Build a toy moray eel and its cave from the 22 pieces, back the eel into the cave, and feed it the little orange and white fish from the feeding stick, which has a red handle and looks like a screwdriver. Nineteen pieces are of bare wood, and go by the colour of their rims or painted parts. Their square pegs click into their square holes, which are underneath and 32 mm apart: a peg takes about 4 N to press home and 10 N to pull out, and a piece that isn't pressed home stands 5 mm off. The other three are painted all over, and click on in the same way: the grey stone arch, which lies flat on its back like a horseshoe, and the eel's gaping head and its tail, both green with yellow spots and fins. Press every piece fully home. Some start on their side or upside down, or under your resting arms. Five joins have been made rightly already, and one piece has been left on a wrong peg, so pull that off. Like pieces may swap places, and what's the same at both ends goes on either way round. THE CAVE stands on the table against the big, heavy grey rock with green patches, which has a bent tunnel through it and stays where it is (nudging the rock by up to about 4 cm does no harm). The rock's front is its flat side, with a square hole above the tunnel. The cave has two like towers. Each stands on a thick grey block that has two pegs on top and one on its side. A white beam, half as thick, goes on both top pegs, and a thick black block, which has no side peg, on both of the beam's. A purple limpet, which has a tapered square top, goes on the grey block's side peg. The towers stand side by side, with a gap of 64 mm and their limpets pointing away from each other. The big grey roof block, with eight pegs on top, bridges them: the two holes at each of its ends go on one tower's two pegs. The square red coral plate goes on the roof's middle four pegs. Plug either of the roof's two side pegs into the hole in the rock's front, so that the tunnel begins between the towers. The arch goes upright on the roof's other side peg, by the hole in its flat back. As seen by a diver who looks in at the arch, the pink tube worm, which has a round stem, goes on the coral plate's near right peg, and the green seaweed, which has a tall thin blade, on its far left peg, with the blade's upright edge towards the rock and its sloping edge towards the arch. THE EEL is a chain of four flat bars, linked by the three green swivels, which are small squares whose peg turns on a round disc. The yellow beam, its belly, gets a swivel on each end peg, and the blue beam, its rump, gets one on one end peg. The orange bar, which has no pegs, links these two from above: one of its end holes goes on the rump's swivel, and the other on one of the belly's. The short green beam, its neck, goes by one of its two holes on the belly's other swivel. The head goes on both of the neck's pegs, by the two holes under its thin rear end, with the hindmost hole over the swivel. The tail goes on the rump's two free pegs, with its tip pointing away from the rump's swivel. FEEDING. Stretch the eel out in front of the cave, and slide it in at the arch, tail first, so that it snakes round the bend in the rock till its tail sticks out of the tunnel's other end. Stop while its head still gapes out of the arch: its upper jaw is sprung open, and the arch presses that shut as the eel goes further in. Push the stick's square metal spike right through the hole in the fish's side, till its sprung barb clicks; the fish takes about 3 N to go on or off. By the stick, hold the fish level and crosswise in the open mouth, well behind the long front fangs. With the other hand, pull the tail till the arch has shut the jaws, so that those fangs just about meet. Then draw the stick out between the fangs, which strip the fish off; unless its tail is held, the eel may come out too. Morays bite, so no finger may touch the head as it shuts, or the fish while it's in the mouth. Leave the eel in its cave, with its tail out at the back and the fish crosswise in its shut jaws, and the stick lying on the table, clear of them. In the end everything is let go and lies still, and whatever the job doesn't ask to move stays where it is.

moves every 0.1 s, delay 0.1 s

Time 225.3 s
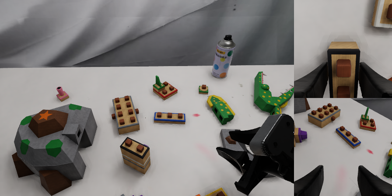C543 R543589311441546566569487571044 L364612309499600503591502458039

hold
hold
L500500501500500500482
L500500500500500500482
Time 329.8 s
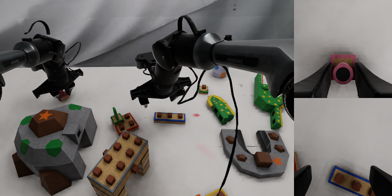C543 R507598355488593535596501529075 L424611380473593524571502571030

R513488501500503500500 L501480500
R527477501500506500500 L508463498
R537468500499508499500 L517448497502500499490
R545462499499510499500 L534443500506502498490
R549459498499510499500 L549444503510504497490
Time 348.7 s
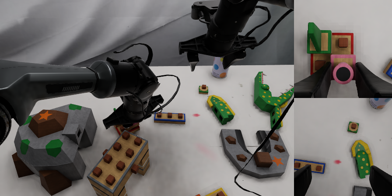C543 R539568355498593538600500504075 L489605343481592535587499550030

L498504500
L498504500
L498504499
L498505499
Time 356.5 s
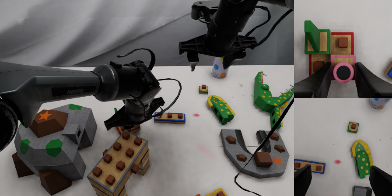C543 R539568355498593538600500504075 L490607343481591536587500549030

L492528488493498504490
L491527488493498504490
L496516494496499502490
L499505499500499499490
L500502501500499499490
L501499502501500499490
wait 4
L499500500
L499498499
L499498499
L499499498
L500499498
L501499498
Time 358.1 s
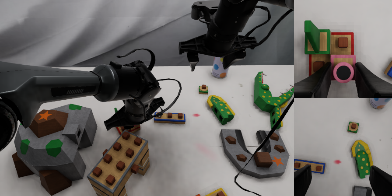C543 R539568355498593538600500504075 L490607343481591536588499548030

L500499499
L500499500
L499499501
L498499501
L498499501
L498499500
L499499499
L500499499
hold
L499499500
L497506497498499501490
L495513493496498502490
L492525488493497504490
L489535485491497505490
L489537484491498505490
L489535485491498505490
L490534486491498505490
L490532486492497505490
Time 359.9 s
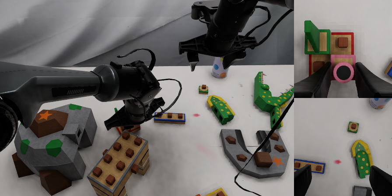C543 R539568355498593538600500504075 L490607343481591536588500548030

L490531486492497504490
L495516493496498501490
L500502500500499499490
L500502500500499499490
L501498502501499498490
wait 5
L499501500500499499514
L499501500500499499513
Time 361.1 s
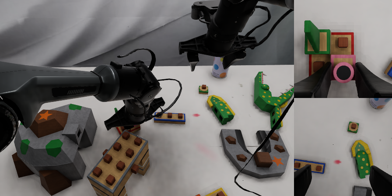C543 R539568355498593538600500504075 L490608343480591536588500548032

L500501500500499499509
L500500500500500500500
L500500500
hold
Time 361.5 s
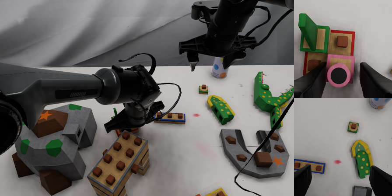C543 R539568355498593538600500504075 L489610342480592535588501548042

hold
L501492496
L502484492
L503472488
L504461484
L507448483500501499500
L511439486502504498500
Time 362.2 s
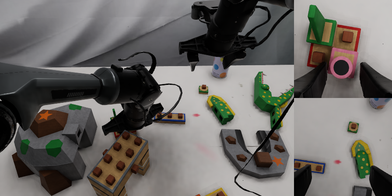C543 R539568355498593538600500504075 L488608338477592530587506549042

L508443493500510499500
L506450499498516500500
L503461502496521500500
L501469505496523500500
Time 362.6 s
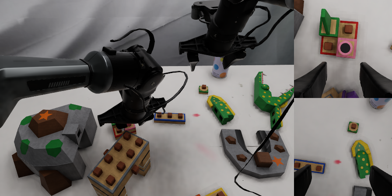C543 R539568355498593538600500504075 L489598334478594527592511538042

L499474509496523500500
L499475510497523499500
L499476510497523499540
L500478510497523498540
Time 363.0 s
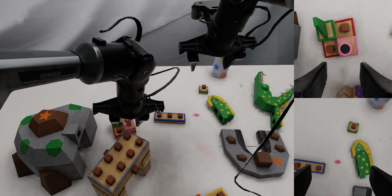C543 R539568355498593538600500504075 L487597334482596522598516508056

L500478510498524497531
L500479510498524497512
L501480510499524497500
L501481510499524496500
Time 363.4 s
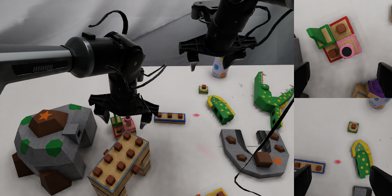C543 R539568355498593538600500504075 L485598335488598517597516481087

L502481511500525495500
L502482512500525495500
L502483512501525495500
L502484513502525495500
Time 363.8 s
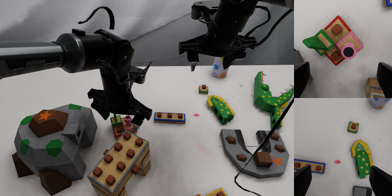C543 R539568355498593538600500504075 L483598335493599513590511458087

L503484514503525494500
L503484514503525493500
L503485514503525493500
L502486514504525493500
